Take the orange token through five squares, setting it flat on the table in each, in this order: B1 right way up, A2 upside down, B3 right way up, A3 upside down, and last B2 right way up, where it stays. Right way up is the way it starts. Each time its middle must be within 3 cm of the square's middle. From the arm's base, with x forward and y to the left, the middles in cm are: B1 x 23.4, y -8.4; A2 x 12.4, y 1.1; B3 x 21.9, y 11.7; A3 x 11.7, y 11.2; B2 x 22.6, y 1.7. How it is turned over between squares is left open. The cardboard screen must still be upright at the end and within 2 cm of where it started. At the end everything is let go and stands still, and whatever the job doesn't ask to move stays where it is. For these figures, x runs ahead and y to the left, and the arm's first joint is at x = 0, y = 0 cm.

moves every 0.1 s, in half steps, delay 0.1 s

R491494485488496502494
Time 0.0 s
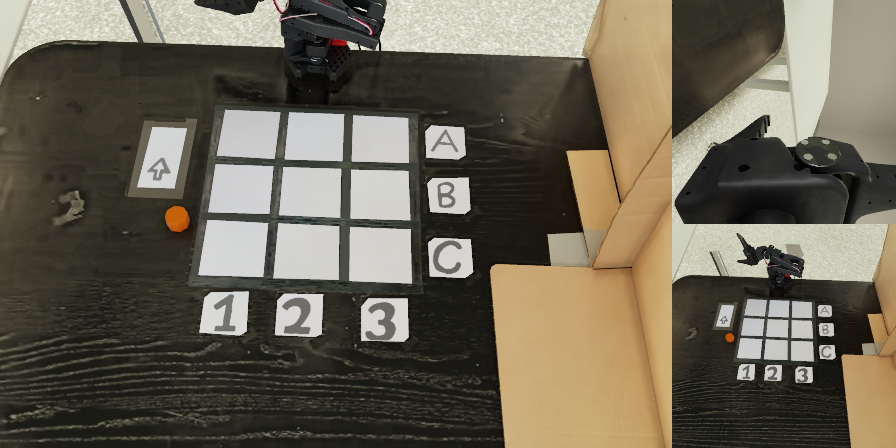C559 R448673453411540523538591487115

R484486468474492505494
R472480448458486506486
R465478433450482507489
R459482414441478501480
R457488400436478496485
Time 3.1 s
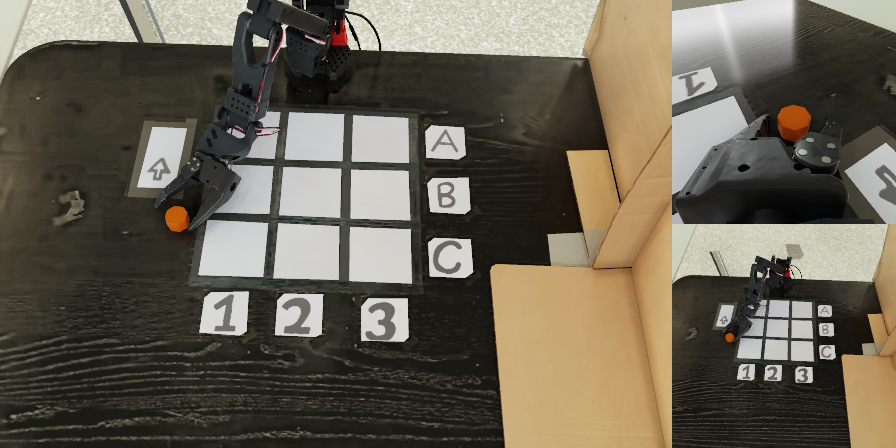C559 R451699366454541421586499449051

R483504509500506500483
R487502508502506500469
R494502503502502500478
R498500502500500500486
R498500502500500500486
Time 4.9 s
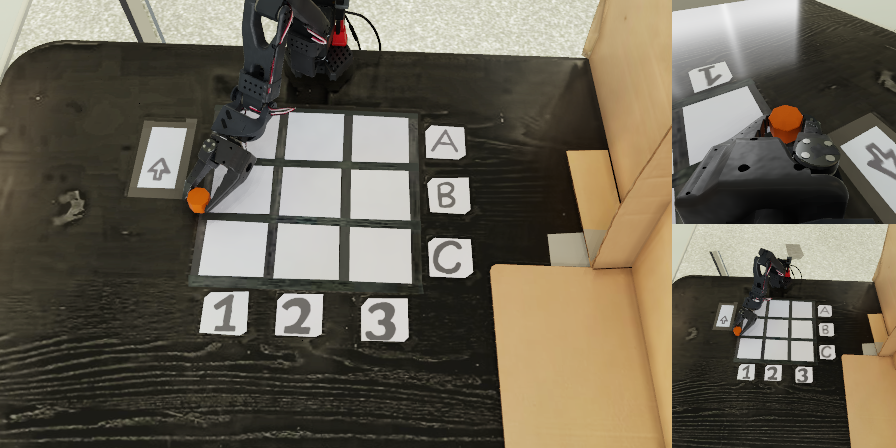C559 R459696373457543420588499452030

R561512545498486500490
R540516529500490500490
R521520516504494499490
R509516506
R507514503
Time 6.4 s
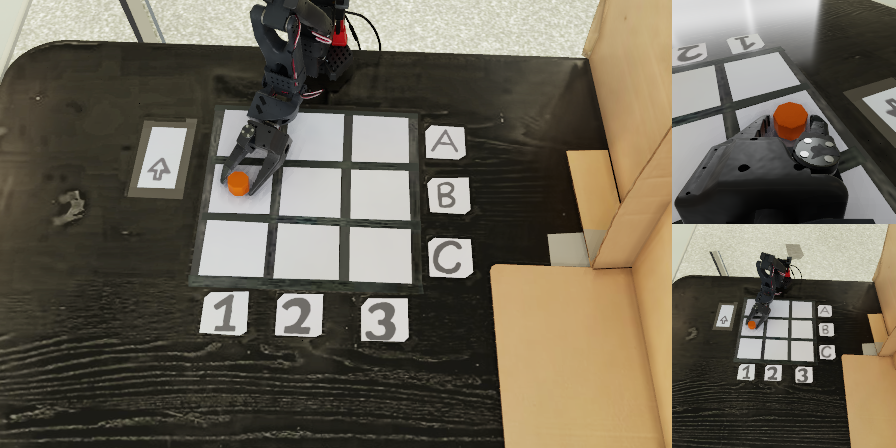C559 R471700381466543416592499462040

hold
hold
hold
hold
R491500504500504500488
R481500508500510500488
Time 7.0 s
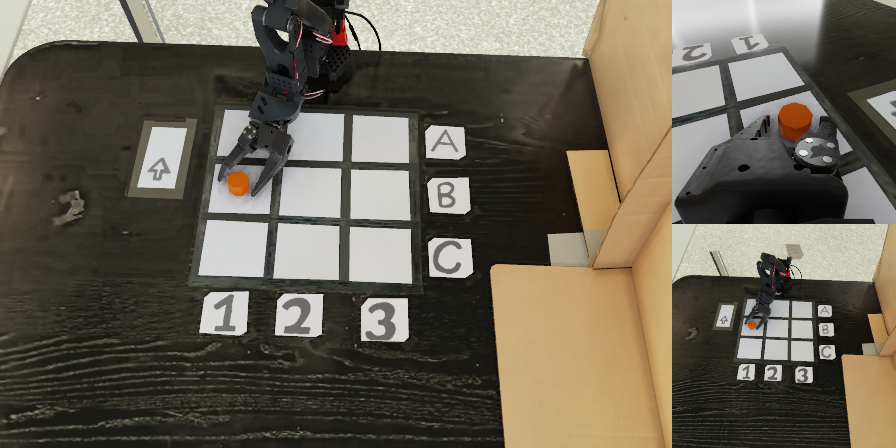C559 R472700381466543416593499463046

R485500507500508500472
R491500506500504500478
R494500503500502500486
R496500503500502500486
R496500503500502500486
R500492502506500497490
R504482501509498496490
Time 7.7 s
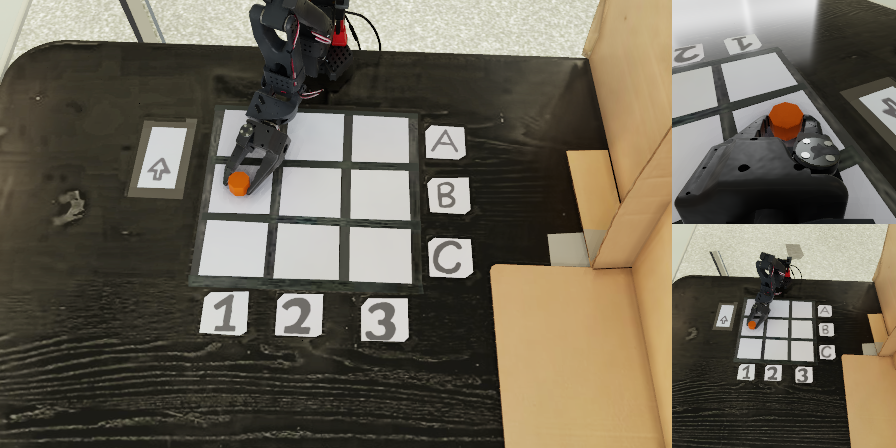C559 R470700382464543417592499460030

R509480502519496492490
R515484505528494487490
R519486505536492485490
R523492506543490482490
R525494505549490481490
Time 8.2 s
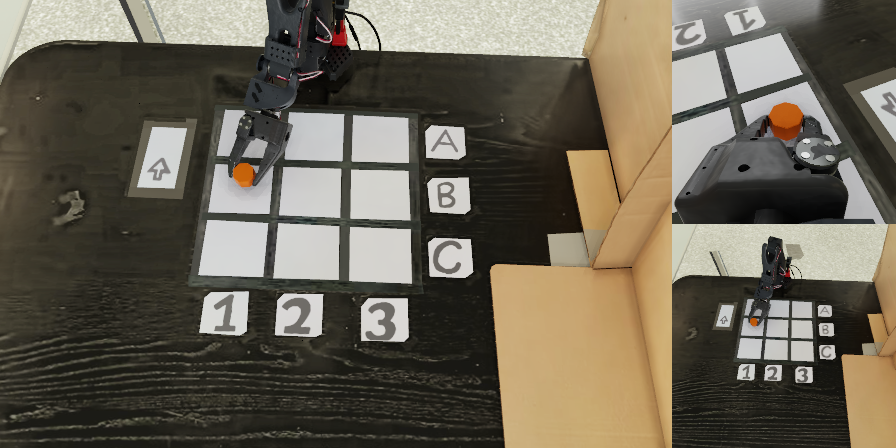C559 R473698384473567431593499463030

R527492503553488480490
R528494507559488479490
R528494509563486480490
R531498512569486479490
R531498512574484480490
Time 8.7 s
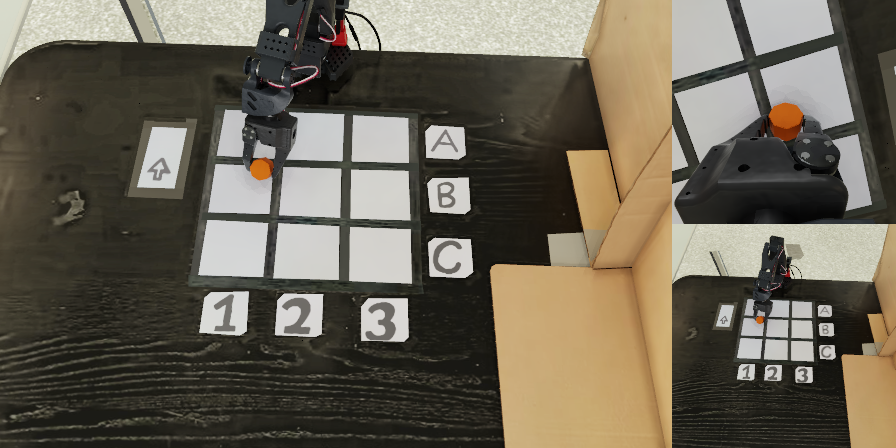C559 R480697387495597477596498472030

R529502513568486483490
R525508514564486484490
R518514511547490489490
R513516504529492494490
R509512502516496497490
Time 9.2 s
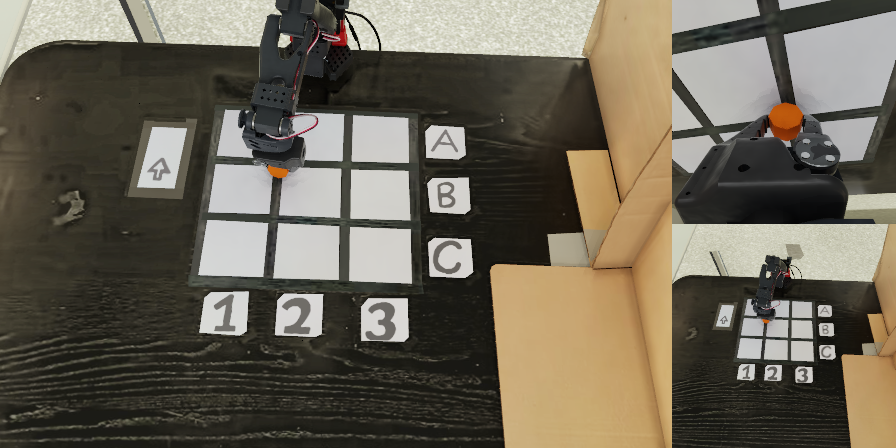C559 R485699391508595531598498480030

R504510501508498499490
R502508502504498499514
R504504501504498499505
R503504506
hold
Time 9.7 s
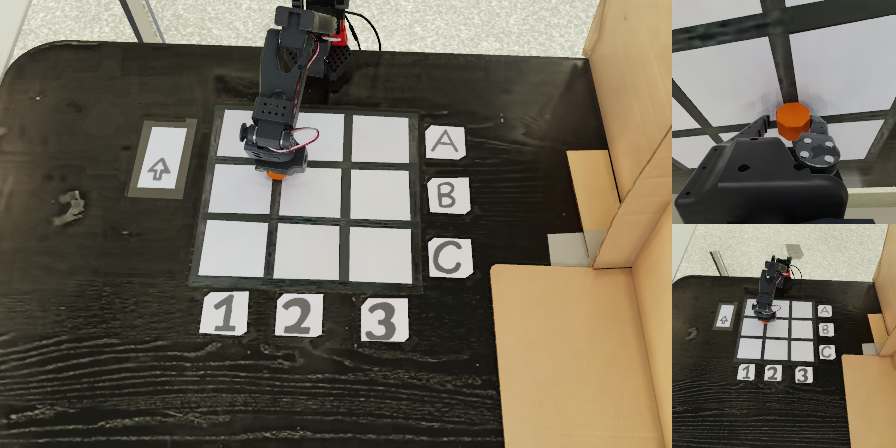C559 R486701392509593537598498481036

hold
hold
hold
R508500499500494500512
R514500497500492500512
R508498499488496502508
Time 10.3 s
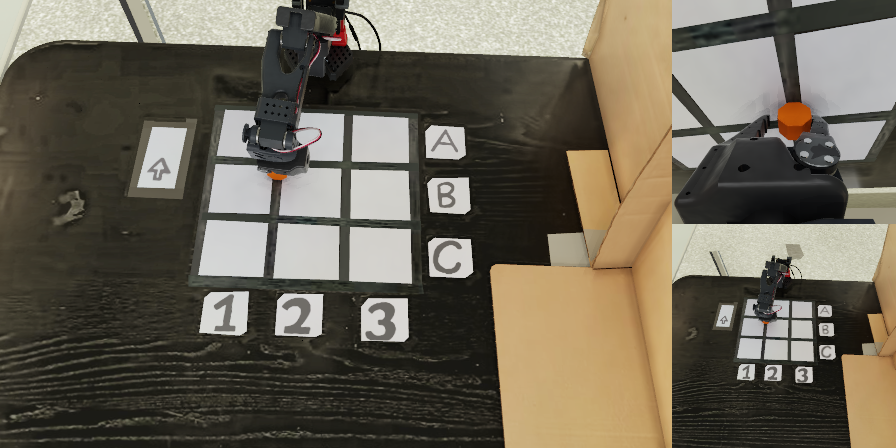C559 R487701391508593537599498483041

R500494498474500505500
R497490496456502506500
R498492498445502508500
R498494500435502510500
R498496500429502511500
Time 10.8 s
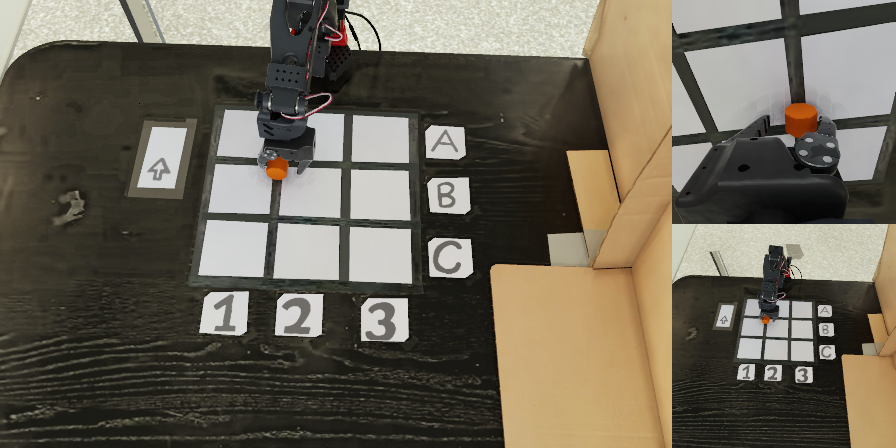C559 R488700390502600502599498485045

R498496502429502511500
R498496502431502511500
R498500502437502510500
R499502504445502508500
R499504506456502506500
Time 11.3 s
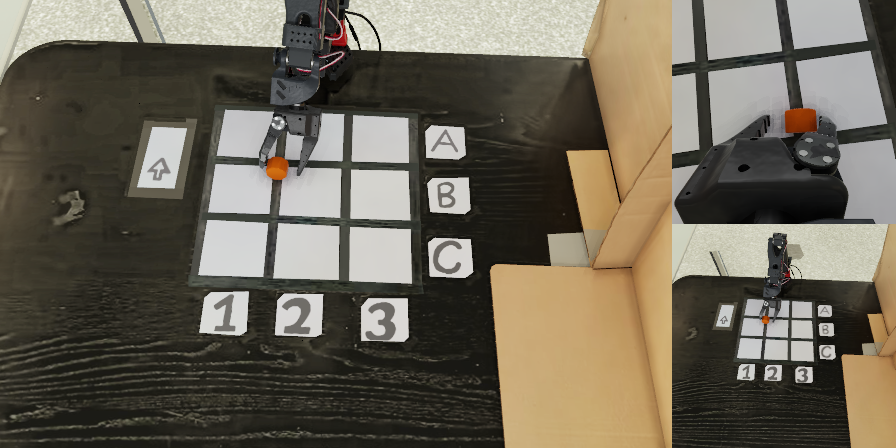C559 R487699389492581442599499485045

R499506504465502507500
R499508506476502504500
R499508506484502503500
R499506504492502501500
R499506506
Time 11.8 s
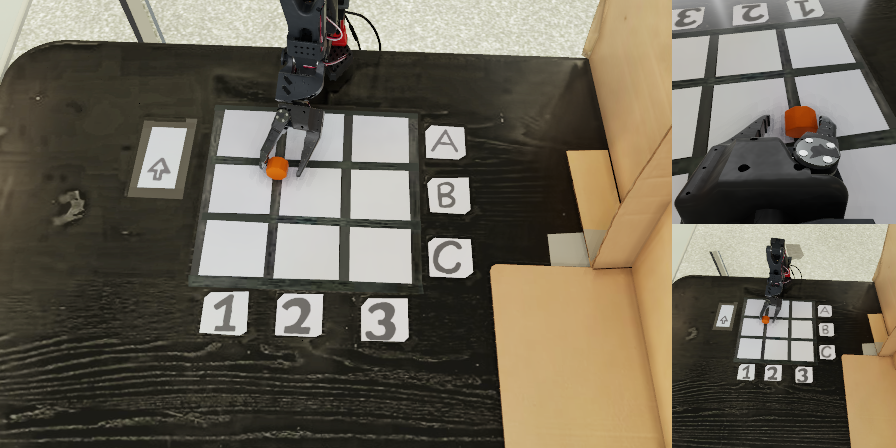C559 R487699388488561421599499484045

hold
hold
hold
hold
hold
hold
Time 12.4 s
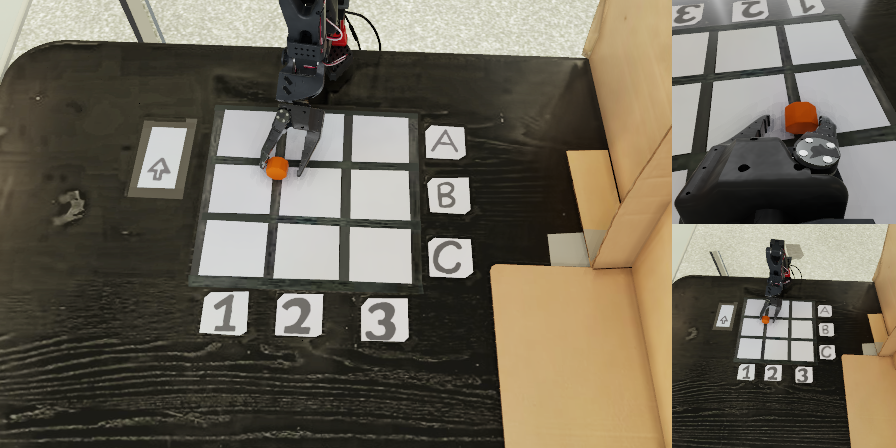C559 R487700389488561422599499484045

R484500501500508500488
R469500500500516500488
R477500498500512500473
R491500498500504500479
R498498498498502500486
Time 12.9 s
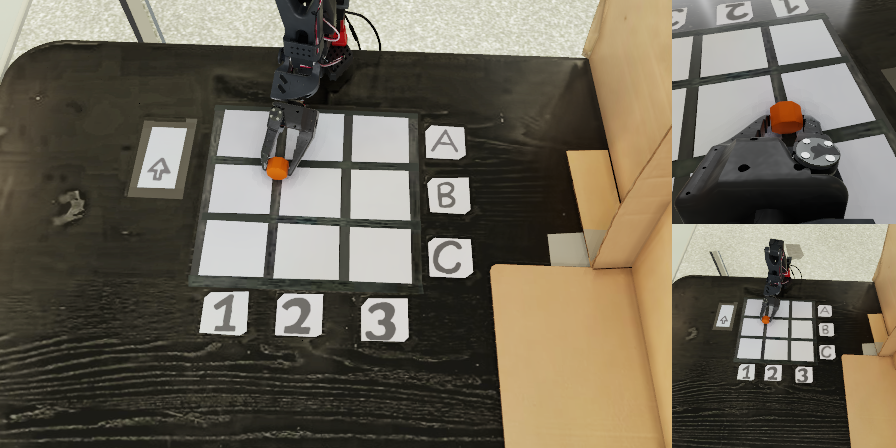C559 R484699389483561422598499478030

R497498496498502500486
R498500498500500500486
R500492500506500499490
R504482501510498498490
R509478506516494497490
R514482510524494496490
R521488516537490493490
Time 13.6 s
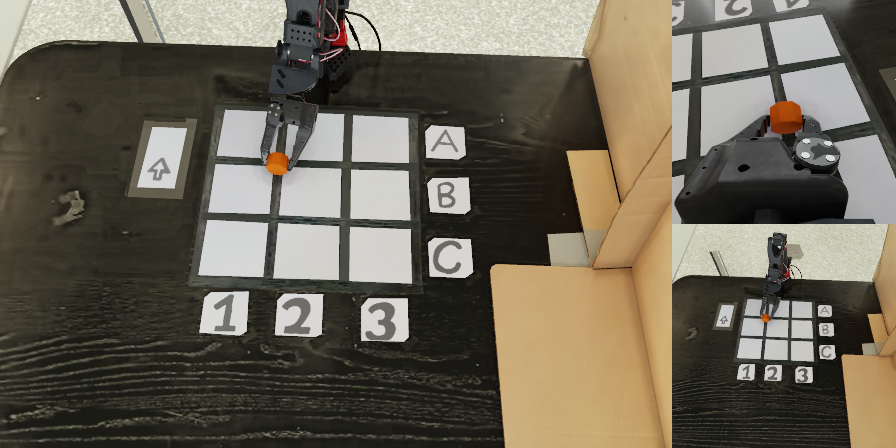C559 R485697391486570430598499479029

R524490520549488491490
R527490523563484490490
R530494529573482490490
R532498539586480490490
R531500543594478492490
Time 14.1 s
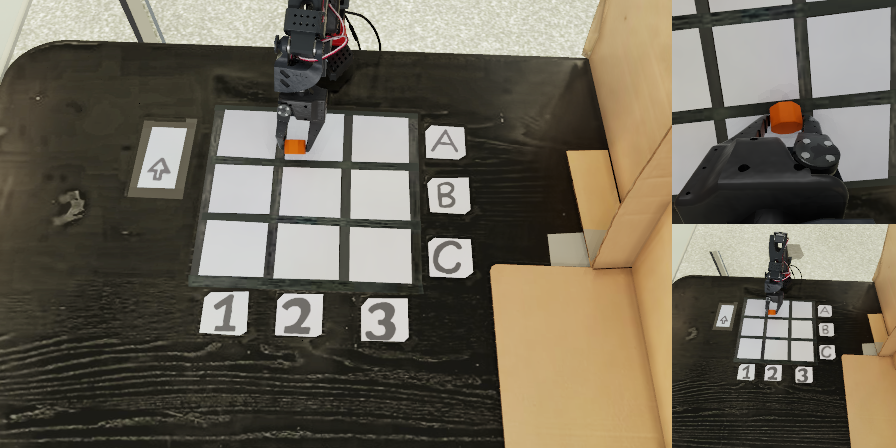C559 R491696399500598480599498490029

R529504543593478495490
R525508544589478499490
R518512531565484500490
R512518518541488500490
R506516509520494500490
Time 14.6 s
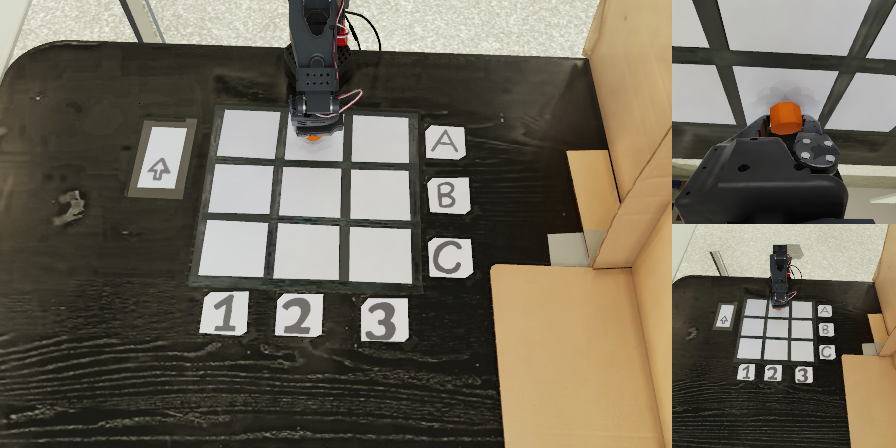C559 R497699409500586551600498504029

R503512506510496500490
R502508502504498499514
R503504504504498499505
hold
hold
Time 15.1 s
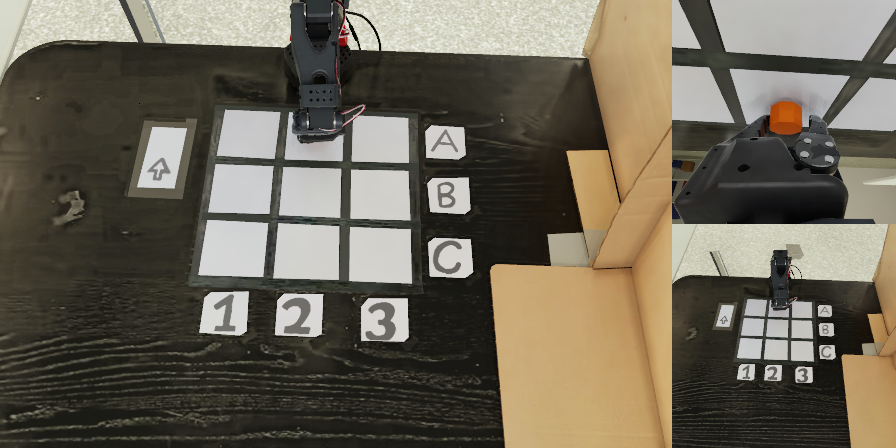C559 R497700411499581558600498505036

hold
hold
hold
R506500501500494500512
R511500502500488500512
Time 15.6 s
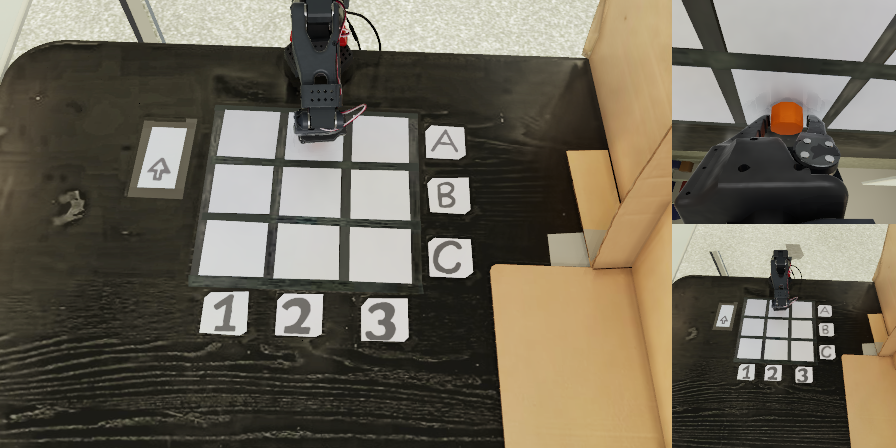C559 R498700411498581558600498506036

R508500500500492500509
hold
hold
hold
hold
R494500499500506500488
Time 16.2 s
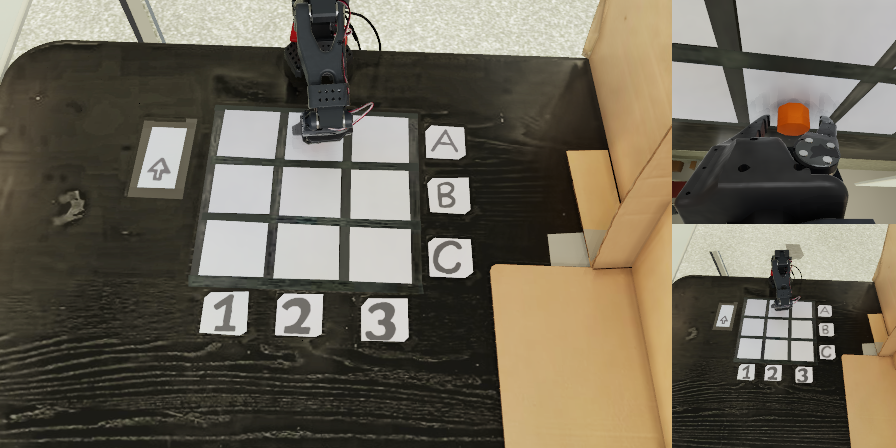C559 R499700411496582558599498511046

R486502499500514500488
R488502500500510500472
R494502501500504500479
R498500500500502500486
R498500500500502500487
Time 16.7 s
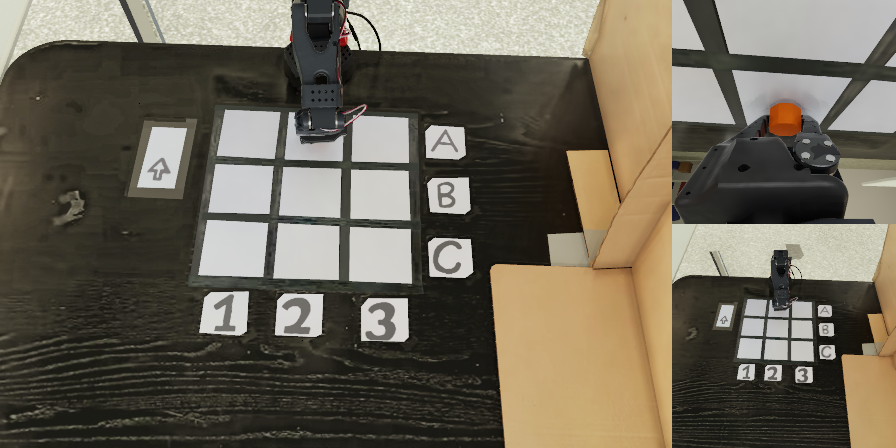C559 R497700411498582558600498506028

R498502500500502500487
R498502500500502500487
R501488496494500499490
R502476491486498499490
R506476480461494497490
R511480471440492497490
R519488460417490493490
R524494453402488490490
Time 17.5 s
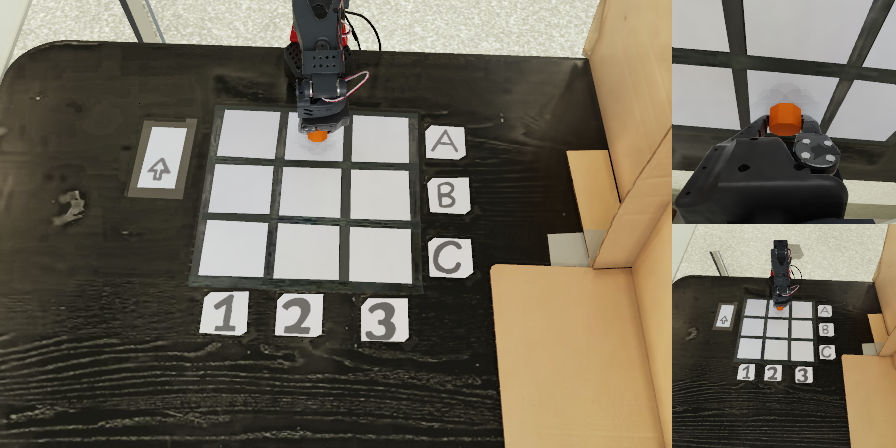C559 R499697405500597526600498509028

R524496457404488488490
R525496461408490487490
R524498465420490487490
R523502471431490489490
R519508480447492490490
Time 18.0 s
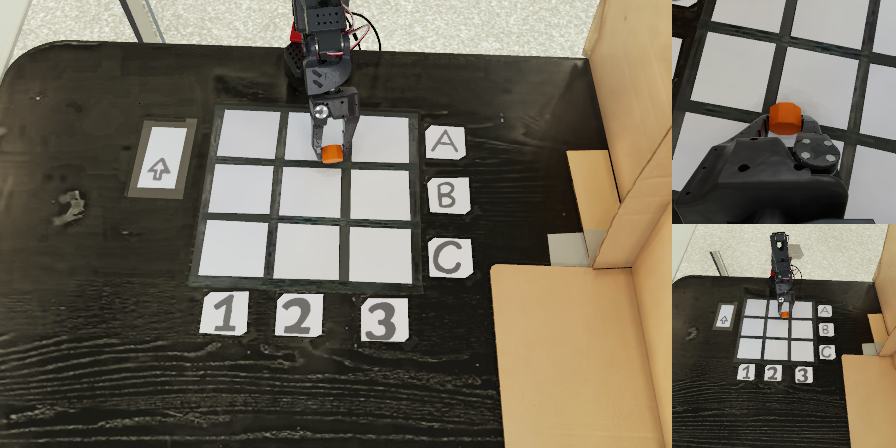C559 R504696393512583445598499519028

R514512489462494493490
R511516494477496494490
R509518496483496497490
R508518500491496498490
R507516503498498498490
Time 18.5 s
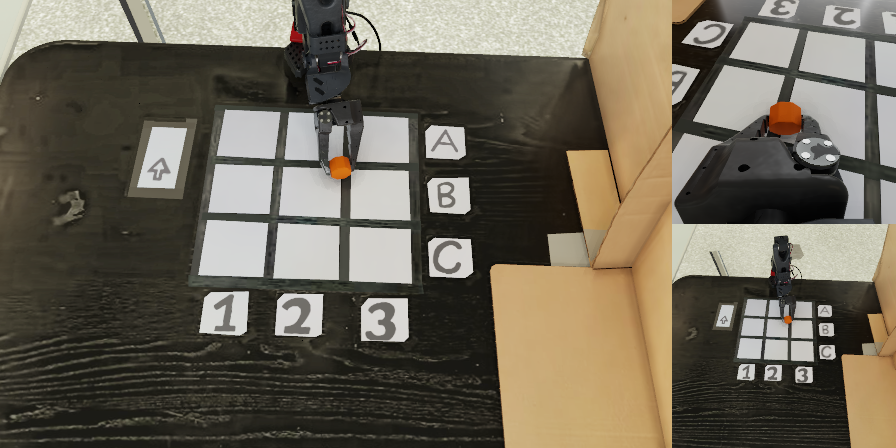C559 R507698389518562423598499522028

R504506499498498500514
R502504500500498500506
hold
hold
R504498499
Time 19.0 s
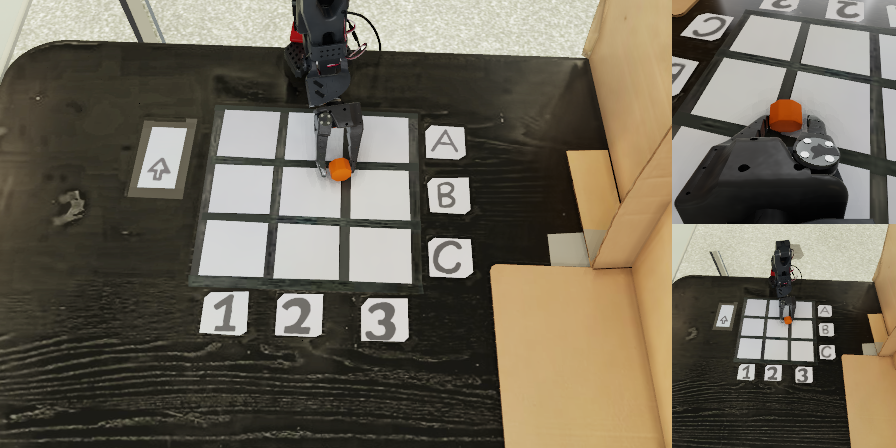C559 R507700390518561423597499523034

R504498499
hold
R508500500500496500512
R513500502500492500512
R510498500500494500509
hold
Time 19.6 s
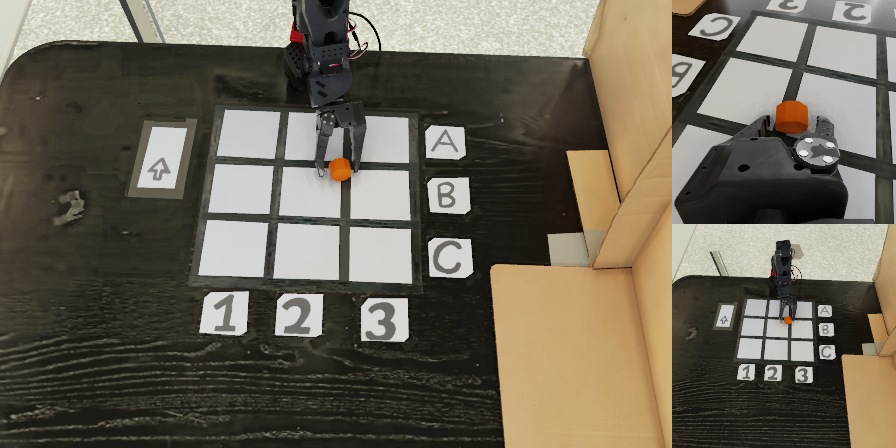C559 R509700390521561423597499526044

hold
hold
hold
R500502502506500501500
R498502502515500503500
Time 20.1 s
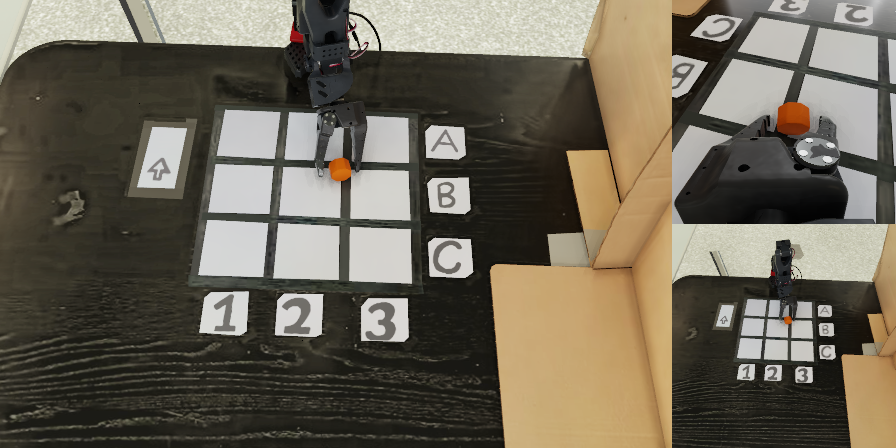C559 R509700390521561424597499526045

R500498500523500506500
R500492498530500509500
R500492498539500511500
R502494498545498512500
R502496498556498514500
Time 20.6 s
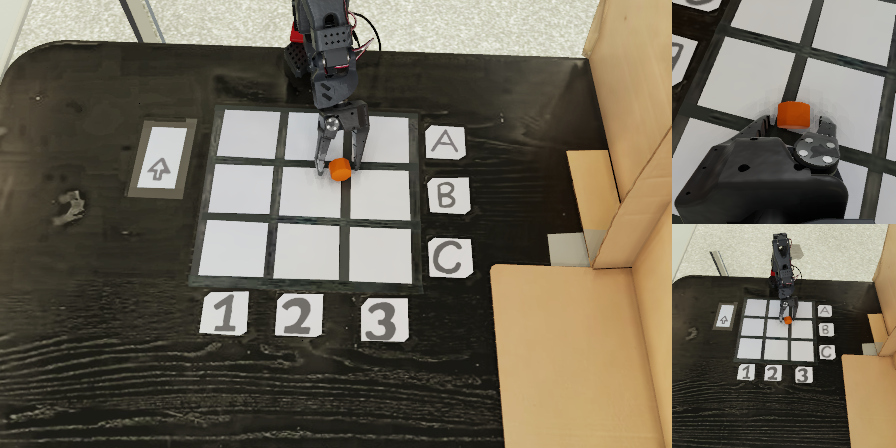C559 R509700391516583446597499526045

R500498500564500516500
R500500500569498520500
R500502502573498519500
R500506500566500518500
R500508502562500517500
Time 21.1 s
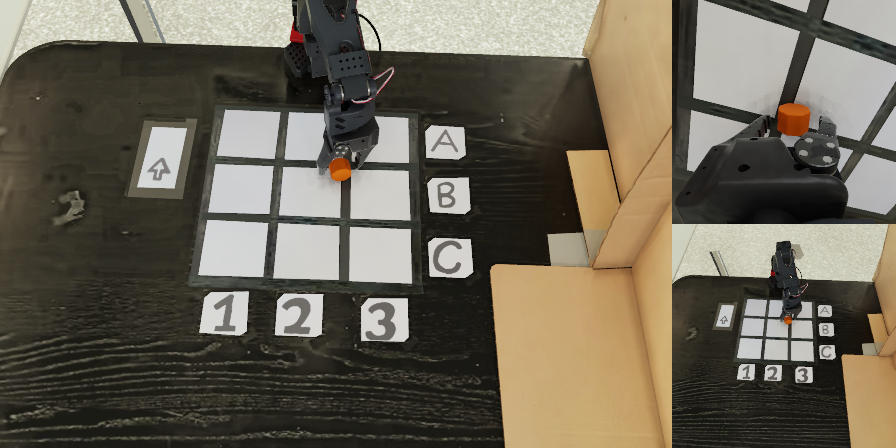C559 R509700391501600505596498526045

R498508502547500511500
R500508500532500508500
R491506498517504505488
R483504495506510501488
R485500497500508500473
